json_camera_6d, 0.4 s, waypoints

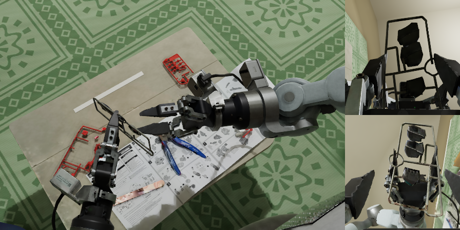R -55 13 798, -97 12 -20, -15 36 92, 84. L -100 11 803, 16 -92 35, 13 -33 -93, 58. Camera 950, 0 -45 -89
{"right": {"position": [-0.055, 0.013, 0.798], "rotation": [-0.184, -0.924, 0.334, -0.149, 0.363, 0.920], "gripper": 0.084}, "left": {"position": [-0.100, 0.011, 0.803], "rotation": [-0.978, -0.199, -0.067, 0.132, -0.331, -0.935], "gripper": 0.058}}

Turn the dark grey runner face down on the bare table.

{"right": {"position": [0.004, -0.027, 0.821], "rotation": [-0.205, -0.926, 0.317, -0.131, 0.347, 0.929], "gripper": 0.085}, "left": {"position": [-0.100, -0.022, 0.861], "rotation": [-0.929, -0.326, -0.174, 0.324, -0.494, -0.807], "gripper": 0.017}}
